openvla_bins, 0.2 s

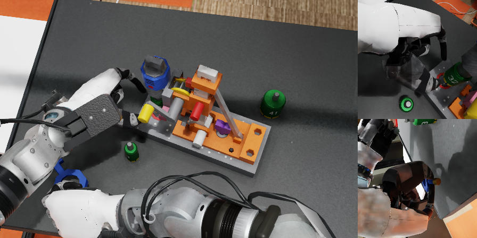R -160 134 733, -23 -19 96, -90 42 -13, 10, tips 10 91 180, 0 116 179, -11 82 116, -28 85 117, -46 87 119. L -61 -28 776, 72 19 67, 14 91 -40, 41, tips 6 -74 186, -4 -133 182, -16 -84 118, -33 -83 117, -51 -87 118. Camera 765, 0 -41 -91

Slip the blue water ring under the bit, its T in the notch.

127 129 128 128 128 128 0 128 128 128 128 128 128 128 128 128 128 128 128 128 128 128 128 128 128 128 128 128 123 128 128 128 128 128 128 128 128 128 128 128 128 128 128 128
